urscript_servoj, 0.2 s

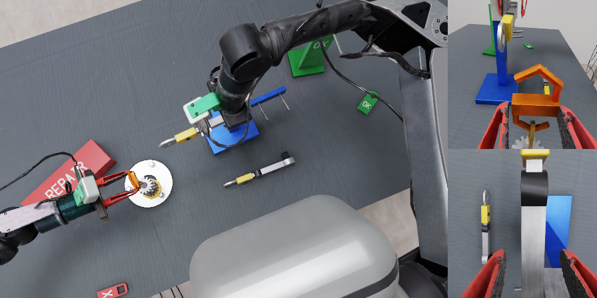R joints 51 157 -71 10 -81 -5, 406 -52 266, -2 17 -99, 100 4 -1, 39. L joints -19 112 -67 105 -40 -79, 358 190 230, 2 -98 -19, -100 -3 3, 36. Camera 204 34 919, 21 -9 -97, -39 -92 0
servoj([0.8866, 2.7484, -1.2393, 0.1726, -1.4122, -0.0810]) # right
rq_move(154) # right
servoj([-0.3268, 1.9569, -1.1695, 1.8330, -0.7006, -1.3746]) # left
rq_move(163) # left

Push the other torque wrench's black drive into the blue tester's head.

servoj([0.8919, 2.7471, -1.2398, 0.1753, -1.4125, -0.0818]) # right
rq_move(152) # right
rq_move(255) # left
